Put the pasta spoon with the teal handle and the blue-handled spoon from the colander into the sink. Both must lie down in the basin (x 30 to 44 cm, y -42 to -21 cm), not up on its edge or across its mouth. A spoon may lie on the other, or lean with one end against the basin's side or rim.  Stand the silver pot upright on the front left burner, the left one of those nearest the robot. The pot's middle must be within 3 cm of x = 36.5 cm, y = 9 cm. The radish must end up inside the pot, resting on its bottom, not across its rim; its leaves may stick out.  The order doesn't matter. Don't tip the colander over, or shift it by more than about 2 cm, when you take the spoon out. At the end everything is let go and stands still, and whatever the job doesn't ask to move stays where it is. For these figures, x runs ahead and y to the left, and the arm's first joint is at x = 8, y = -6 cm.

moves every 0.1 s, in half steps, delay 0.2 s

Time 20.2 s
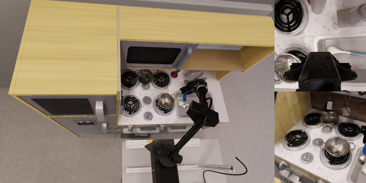C567 R600716344487599510401486505022

R539574491485514509500
R533574492489512507500
R519550493492508505500
R511544493493504503500
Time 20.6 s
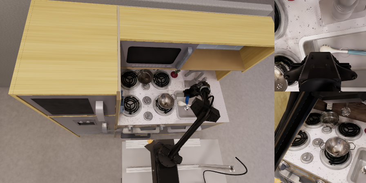C567 R608729344481598502403481516022

R511544497
R508540498
R506538494498502503500
R507534497
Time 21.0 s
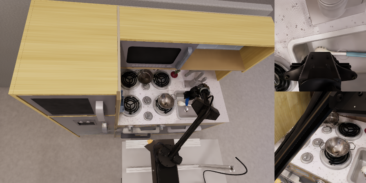C567 R609735343479598499404480518022

R506532499
R503528499
R503526499
R503524502
